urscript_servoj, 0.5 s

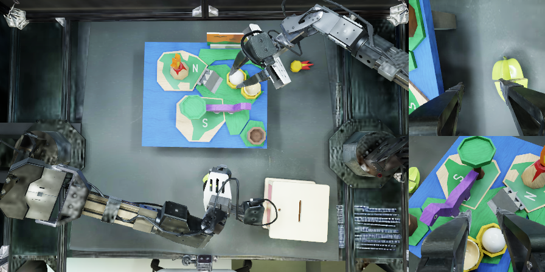R joints -49 5 19 60 68 -102, 181 -78 187, -40 70 -59, 87 49 -2, 28. L joints -20 33 -15 34 70 -25, -59 -50 95, 46 -26 -85, -87 4 -49, 40. Camera 6 -14 861, 5 2 -100, 0 -100 -2
servoj([-0.8582, 0.0806, 0.3231, 1.0483, 1.1789, -1.7877]) # right
rq_move(135) # right
servoj([-0.3412, 0.5680, -0.2687, 0.5912, 1.2225, -0.4350]) # left
rq_move(83) # left

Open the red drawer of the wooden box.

rq_move(136) # right
servoj([-0.3014, 0.5282, -0.2859, 0.3188, 0.8910, -0.3660]) # left
rq_move(56) # left
